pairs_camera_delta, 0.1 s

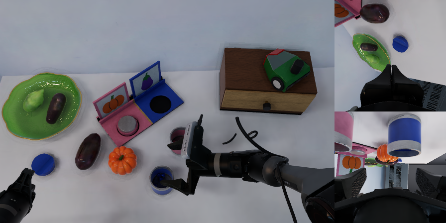R 6 135 786, -85 8 52, -20 87 -45, 91. L -307 168 672, -10 -18 98, -41 91 12, 0. Camera 855, -2 -49 -87

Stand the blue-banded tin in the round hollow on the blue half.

R: position x=-19 y=+26 z=+5 rotation rx=-1.5 ry=-7.9 rz=-7.4 grip=+1 | L: position x=+0 y=+0 z=+0
